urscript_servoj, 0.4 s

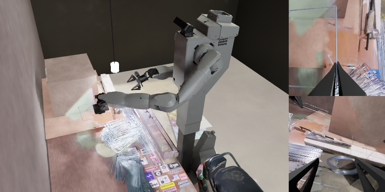R joints 30 -14 0 133 3 -35 0, 443 -249 140, 93 0 -37, 11 -96 27, 89. L joints 64 22 -66 -55 6 25 71, 756 22 134, 2 -49 -87, -100 -3 -1, 4. Camera 976 1558 1318, -28 -78 -56, -94 34 0
servoj([0.5243, -0.2481, -0.0016, 2.3214, 0.0583, -0.6050, -0.0058]) # right
rq_move(3) # right
servoj([1.1166, 0.3772, -1.1471, -0.9624, 0.1018, 0.4286, 1.2331]) # left
rq_move(245) # left

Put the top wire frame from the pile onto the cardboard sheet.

servoj([1.1001, 0.3027, -1.1648, -0.8362, 0.0912, 0.3550, 1.1907]) # left
rq_move(255) # left
